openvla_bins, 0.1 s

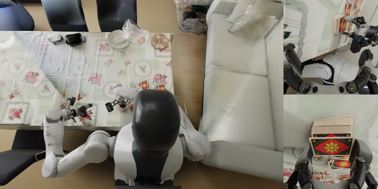R -165 77 1232, -9 38 92, -47 -83 30, 81. L -392 111 1143, 72 -16 68, 51 -54 -67, 120. Camera 1228, 0 -35 -94

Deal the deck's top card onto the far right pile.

133 125 127 128 129 129 164 128 128 128 128 128 128 255
